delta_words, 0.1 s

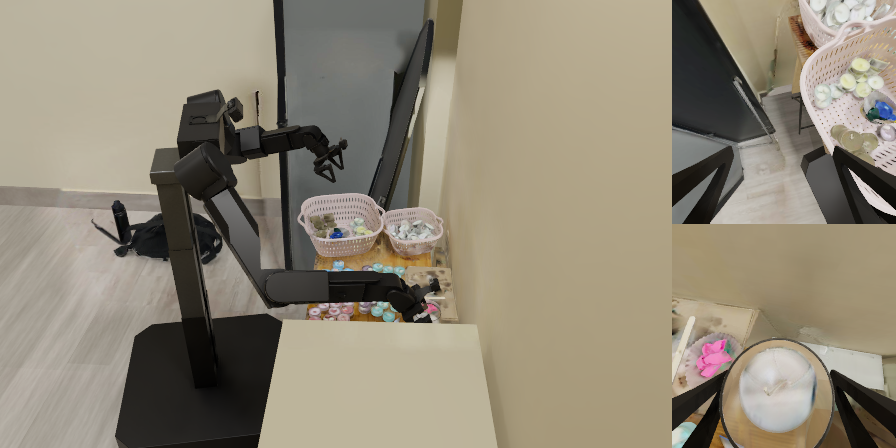R 265 1195 1263, 66 75 7, 10 0 -100, 97. L 4 1094 1935, 54 82 -17, -30 0 -95, 99. Camera 1255, 0 56 83, 100 0 0

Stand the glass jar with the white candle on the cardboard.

R right 0 close 8 L tipaway 0 close 1
